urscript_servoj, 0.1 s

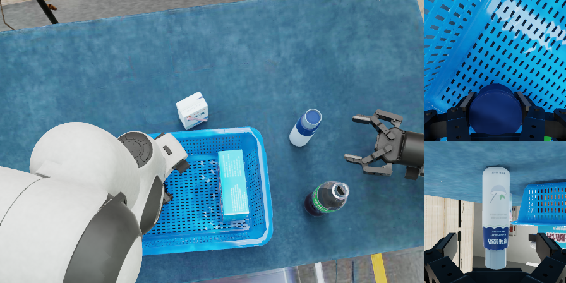R joints -51 56 8 -111 62 105 -30, 452 -380 110, 38 89 -26, -92 39 0, 85. L joints -25 45 0 -136 -10 181 -3, 409 78 26, 0 1 -100, -84 -54 0, 41. Camera 216 -38 1086, 26 -3 -97, -11 -99 0
servoj([-0.8945, 0.9780, 0.1370, -1.9456, 1.0735, 1.8372, -0.5280]) # right
rq_move(0) # right
servoj([-0.4375, 0.7931, 0.0055, -2.3670, -0.1709, 3.1555, -0.0449]) # left
rq_move(131) # left

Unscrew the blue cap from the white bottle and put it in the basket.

servoj([-0.8985, 0.9753, 0.1392, -1.9504, 1.0750, 1.8378, -0.5310]) # right
servoj([-0.4261, 0.7912, -0.0024, -2.3769, -0.1516, 3.1663, -0.0166]) # left
rq_move(59) # left
